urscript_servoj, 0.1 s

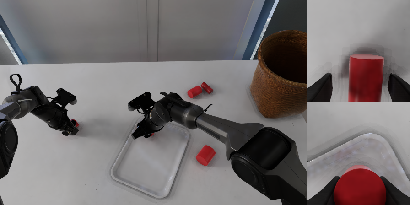R joints 41 130 -97 2 39 -2, 417 36 43, 30 24 -92, 63 -78 0, 44. L joints 7 125 -80 -19 42 54, 439 323 20, 20 -15 -97, -58 -81 1, 66. Camera -13 28 730, 62 -1 -79, -2 -100 0
servoj([0.7218, 2.2675, -1.7016, 0.0279, 0.6894, -0.0269]) # right
rq_move(142) # right
servoj([0.1287, 2.1774, -1.3954, -0.3322, 0.7381, 0.9363]) # left
rq_move(86) # left

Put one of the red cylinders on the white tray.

servoj([0.7212, 2.2789, -1.7029, 0.0298, 0.6905, -0.0308]) # right
rq_move(255) # right
servoj([0.1207, 2.1774, -1.3854, -0.3408, 0.7232, 0.9545]) # left
rq_move(84) # left
